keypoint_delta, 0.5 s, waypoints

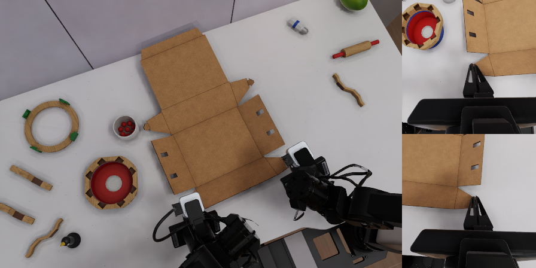R 211 798 148, -25 73 64, 87 -12 47, 2. L -36 798 34, -32 74 60, 93 13 34, 2. Camera 843, 0 97 26, 100 0 0

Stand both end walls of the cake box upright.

R502496498486502493512499507 L503496498515502505487499496
